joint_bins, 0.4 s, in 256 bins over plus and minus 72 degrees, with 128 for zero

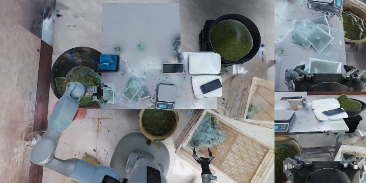R joints -111 77 73 136 18 -33 -38, 297 -336 133, 78 20 -59, 26 -97 1, 104. L joints 96 13 -46 -81 -49 5 65, 426 446 155, 15 -47 -87, -92 -38 4, 102. Camera 420 199 1253, 9 5 -99, 35 -94 -1

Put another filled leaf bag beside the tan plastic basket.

128 128 128 128 128 128 128 255 133 131 121 98 89 188 67 255
